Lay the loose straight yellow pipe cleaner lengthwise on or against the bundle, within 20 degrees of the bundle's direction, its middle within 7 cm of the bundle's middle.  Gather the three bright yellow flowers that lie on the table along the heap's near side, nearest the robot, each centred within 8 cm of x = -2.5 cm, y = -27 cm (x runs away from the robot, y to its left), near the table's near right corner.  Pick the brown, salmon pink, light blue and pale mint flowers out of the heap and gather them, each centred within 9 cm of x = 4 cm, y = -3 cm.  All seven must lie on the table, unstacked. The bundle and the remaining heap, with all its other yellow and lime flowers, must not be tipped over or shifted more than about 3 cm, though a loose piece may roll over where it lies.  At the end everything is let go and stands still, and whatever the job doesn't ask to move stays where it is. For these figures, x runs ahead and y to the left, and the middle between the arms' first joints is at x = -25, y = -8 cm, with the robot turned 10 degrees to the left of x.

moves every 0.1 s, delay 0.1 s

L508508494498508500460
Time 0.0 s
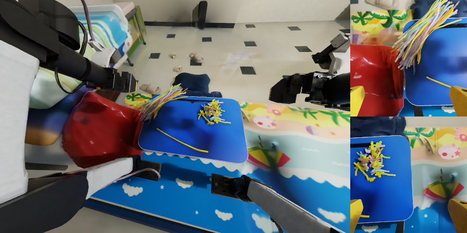C563 R579566297507589545598503479094 L440568321505590543599502485094

L516516489496515501460
L523520484496522501460
L528517482497525501467
L529514481499527501479
L529514481499527501494
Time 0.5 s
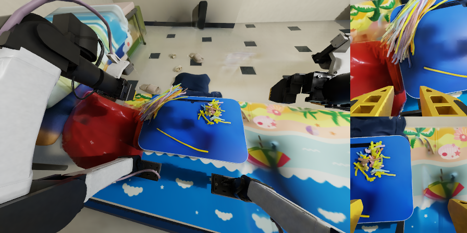C563 R579566297507589545598503479094 L447578316510594531593502463023

L528515481499527501500
L528515482499527501500
L528515483500527501500
L528516484500527501500
L528516483500527501500
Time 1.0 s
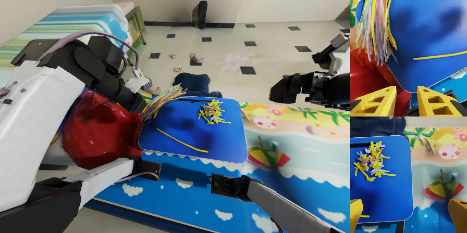C563 R579566297507589545598503479094 L457587308515597519575502434022

L527516483500526501500
L527516483500526501500
L526516483500526502500
L526516483500525502500
L524517484501525503500
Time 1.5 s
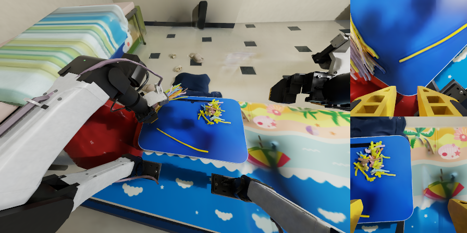C563 R579566297507589545598503479094 L468596301516598509548500412022

L523519484501525504500
L523520484500525504500
L523521485500524505500
L523523486500524505500
L522523485500524506500
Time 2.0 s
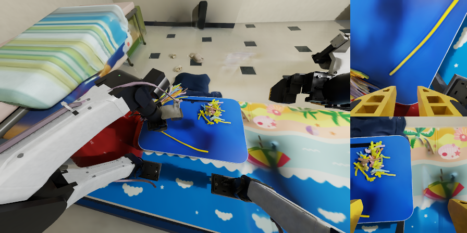C563 R579566297507589545598503479094 L478605294512599503516501401022

L522522485500524506500
L522523485501524506500
L521523486502524506500
L519525486502524506500
L518527488502525506500
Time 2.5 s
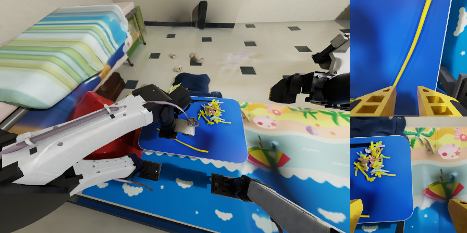C563 R579566297507589545598503479094 L487614288505600501483502401022

L512529492502524505500
L506529495502522505500
L502523498502518504500
L501519499501512503500
L501516500501507501500
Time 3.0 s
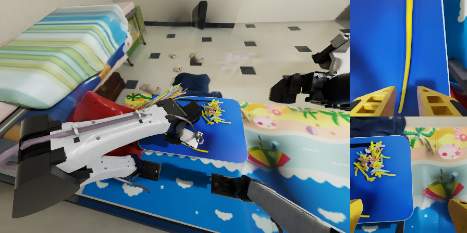C563 R579566297507589545598503479094 L490625286499600502460502409022

L501514499500504501500
L501512498500503500500
L502511499
L501510498
L502510498
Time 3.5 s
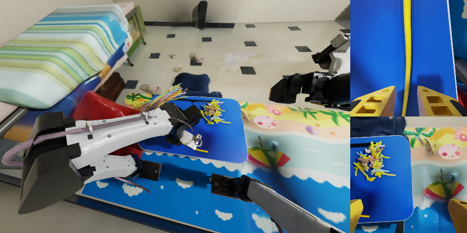C563 R579566297507589545598503479094 L490630286499600503458502409022

L502510499
L502507499
L501504498
L502502499
L502502499
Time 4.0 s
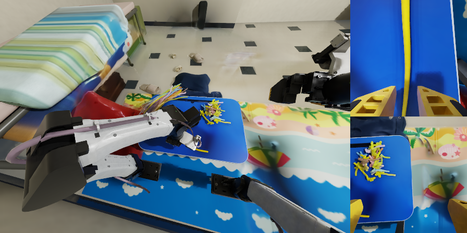C563 R579566297507589545598503479094 L490632286498600503457502410022

L503502499
L502502499
L501501499
hold
hold
hold
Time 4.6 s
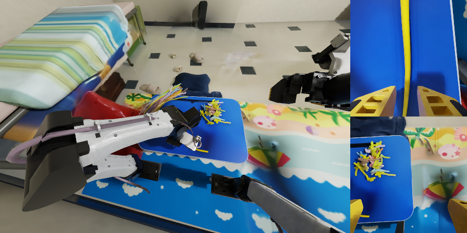C563 R579566297507589545598503479094 L490633286499600503456502410022

L502507499
L502512499
L501514498
L500512498
L501510499
L500509499
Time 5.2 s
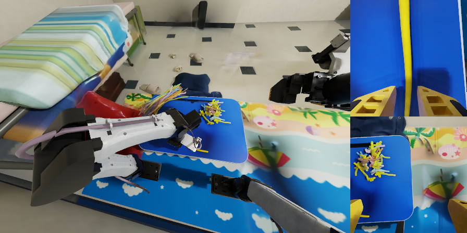C563 R579566297507589545598503479094 L492638286499600503455502411022

L500508499
L500508499
L500507499
L500504499
hold
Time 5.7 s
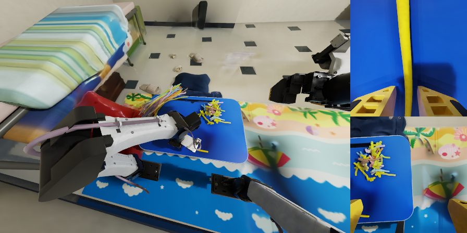C563 R579566297507589545598503479094 L491641285499600503455502411022

hold
hold
L500500500500498500495
L500500500500498500495
L500500500500498500494
L500500500500499500494
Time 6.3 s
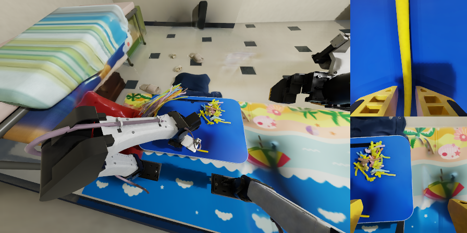C563 R579566297507589545598503479094 L492641285499600503456502410016

L500500500500499500494
L500500500500500500495
L500500500500500500495
L500500500500500500495
L500500500500500500495
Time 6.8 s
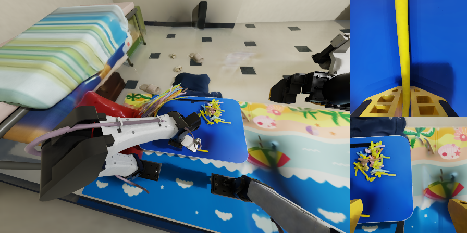C563 R579566297507589545598503479094 L491641285499600503457502410004

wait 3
L505489502501500498507
L509478505502500496500
L507469505502500497500
L508462506502500496500
L507458505503500496500
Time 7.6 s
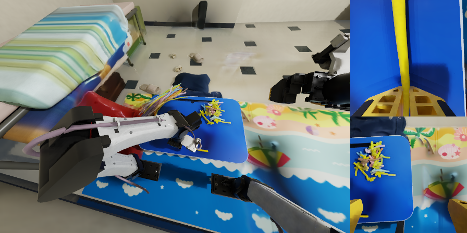C563 R579566297507589545598503479094 L491636285496600501457499410004

L506458504502500497500
L507468504503500496500
L509478506503500495500
L507485505503500495500
L506486505503500496500
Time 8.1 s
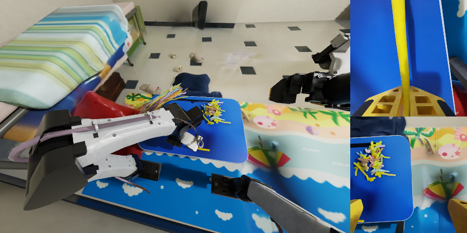C563 R579566297507589545598503479094 L490629284495600501456499410004

L506487505503500496500
L506487505503500496500
L505489504502500496500
L503493503
L501497501
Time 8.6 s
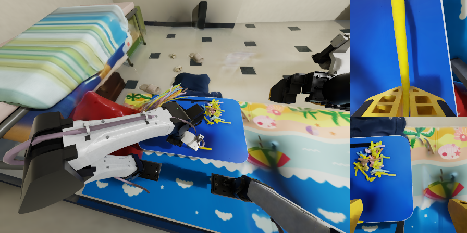C563 R579566297507589545598503479094 L492626285499600503456502410004

hold
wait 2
L495494513500494500500
L490490526500488500500
L489489530500486499500
L488492532500485500500
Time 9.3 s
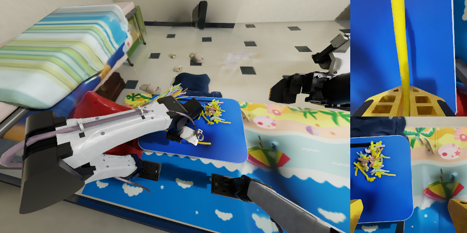C563 R579566297507589545598503479094 L490622292500600504466504406004

L485495533499484501500
L487498531498485502500
L486502532498485502500
L485503534497483502500
L485504531497484502500
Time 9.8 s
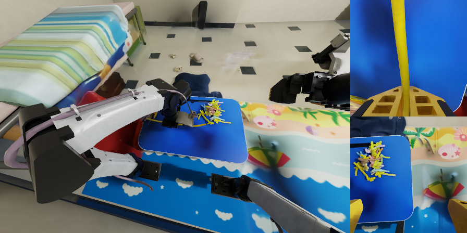C563 R579566297507589545598503479094 L484618306500600505487505401004

L486506532497483502500
L485507533497482502500
L486508531497483502500
L485508532497482502500
L484509534497482501500
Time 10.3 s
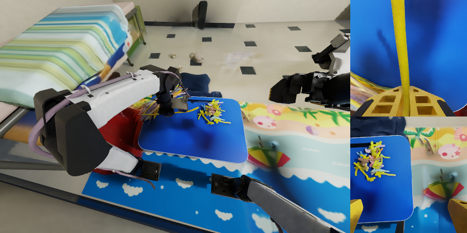C563 R579566297507589545598503479094 L478617320499600504509504400004

L485510531497483501500
L485510532497482501500
L485510534497481501500
L486510531497482501500
L484512532497481501500
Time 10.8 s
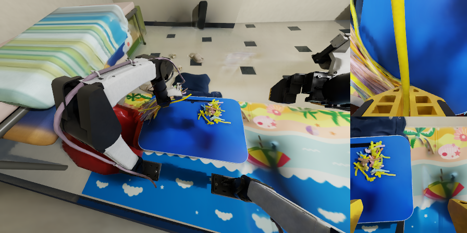C563 R579566297507589545598503479094 L472617335498600505532505405004

L484513534496481501500
L485514531496482501500
L486521529496482501500
L488525524497483501500
L489527521496484501500
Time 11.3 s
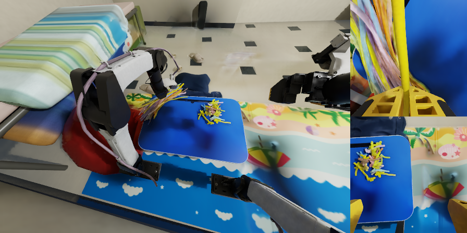C563 R579566297507589545598503479094 L467619347498600503551504414004

L490525517497486501500
L494525512498489501500
L496525507498493501500
L497525503497495501500
L496527500496496501500
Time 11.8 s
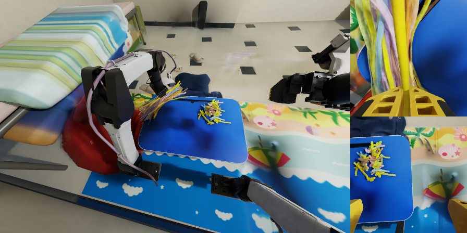C563 R579566297507589545598503479094 L465623352498600504560504420004

L496528498496496501500
L495530496495496501500
L494531493493496502500
L494531493493496502500
L495529493494497501500
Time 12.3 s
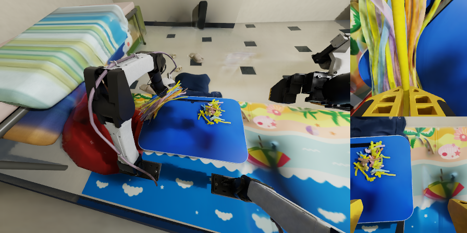C563 R579566297507589545598503479094 L466625353498600505562505421004

L495525493494497501500
L495523492494498501500
L495522493494498501500
L495522493494498501500
L495522493494498501500
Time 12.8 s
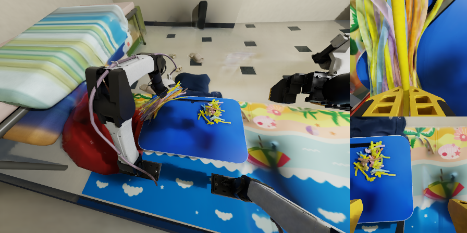C563 R579566297507589545598503479094 L465627353498600504562505422004

L496519493495498501500
L498511496497499501500
L500503499
hold
hold
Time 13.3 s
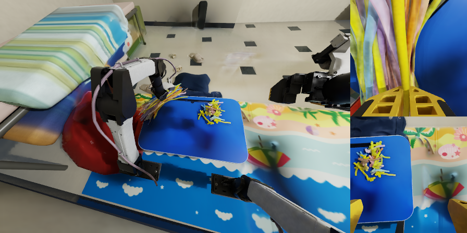C563 R579566297507589545598503479094 L464632351497600500563502423004

R489510505498501500460 L500500500500500500514
R479519509495503500460 L501500500500500500511
R473525512493505500460 L500500500500500500505
R474526512493508500465 L500489502501500500500
R475527513493510499477 L499478503502499499500
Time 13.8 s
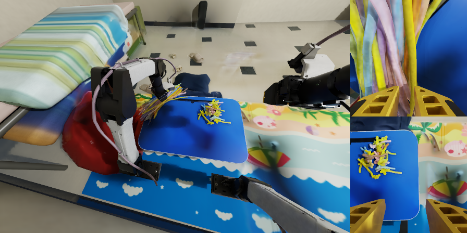C563 R569572301505592539598503480027 L464632351497600500564502423015

R476527512493510499494 L499469505504499498500
R476527513494511499500 L500461509506499498500
R476527513494511499500 L500455510507498497500
R475526513494510499500 L501451511509498497500
R474527513494510500500 L498449504511496494500
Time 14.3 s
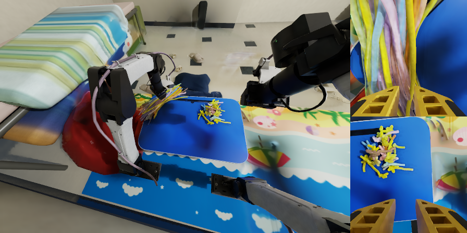C563 R557584306508596528596500473021 L464625352497600498565501424015

R474527514494510500500 L495445495512495491500
R474527513494510500500 L494442489512493490500
R473527513494509499500 L490450477511493490500
R472526514495509499500 L487461469510493489500
R472524515495509500500 L486467467509493490500
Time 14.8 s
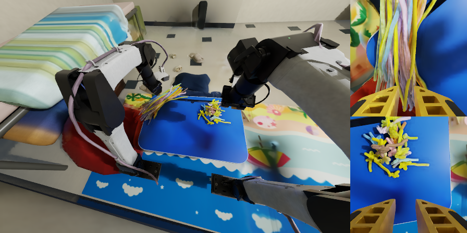C563 R545597311509598516594497466021 L460611347506599510571502430015

R472521517496509500500 L484465469511493490500
R471518520498508501500 L485464469512493490500
R469517520499508501500 L484464469513493490500
R468519520498508502500 L484464469513494490500
R466520520497508503500 L484465469514494490500
